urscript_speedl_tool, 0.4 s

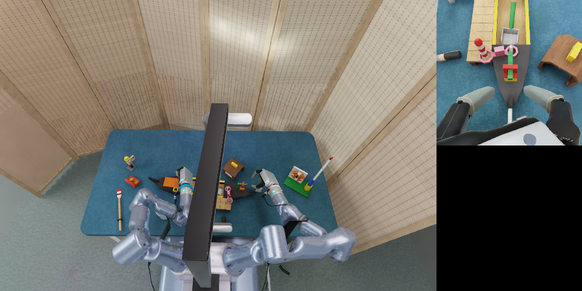R 201 1154 538, -65 75 5, 10 3 99, 35, tips 3 70 132, 5 128 139, -7 87 84, -25 86 81, -44 91 80. L -200 1266 595, -58 79 19, 29 -1 96, 14, tips -1 74 134, 1 114 141, 11 83 87, 29 83 82, 48 89 80. Camera 1333, 1 83 55, 100 -2 0

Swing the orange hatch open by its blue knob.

speedl(in_tool([0.000, 0.000, 0.000, 0.00, 0.00, 0.00]), a=5) # right
rq_move(153) # right
set_thumb([0.000, 0.000, 0.000]) # right
set_index([0.000, 0.000, 0.000]) # right
set_middle([0.000, 0.000, 0.000]) # right
set_ring([0.000, 0.000, 0.000]) # right
set_little([0.000, 0.000, 0.000]) # right
speedl(in_tool([0.010, -0.001, -0.008, -0.02, -0.15, -0.02]), a=5) # left
rq_move(255) # left
set_thumb([0.000, 0.000, 0.000]) # left
set_index([0.000, 0.000, 0.000]) # left
set_middle([0.000, 0.000, 0.000]) # left
set_ring([0.000, 0.000, 0.000]) # left
set_little([0.000, 0.000, 0.000]) # left
